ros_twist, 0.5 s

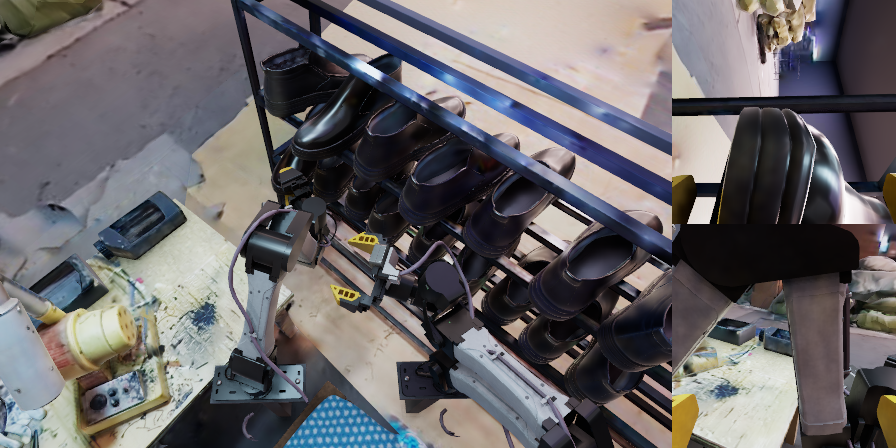R 170 13 253, 36 93 7, 93 -36 10, 94. L 489 162 103, 87 49 -1, 1 0 100, 94. Camera -159 30 934, 53 0 -85, -2 -100 -1

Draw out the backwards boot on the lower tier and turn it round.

right_twist: {linear: {x: 0.000, y: 0.000, z: 0.000}, angular: {x: 0.00, y: 0.00, z: 0.00}}
right_gripper: {position: 0.094}
left_twist: {linear: {x: 0.016, y: 0.005, z: -0.001}, angular: {x: 0.00, y: 0.01, z: 0.00}}
left_gripper: {position: 0.021}
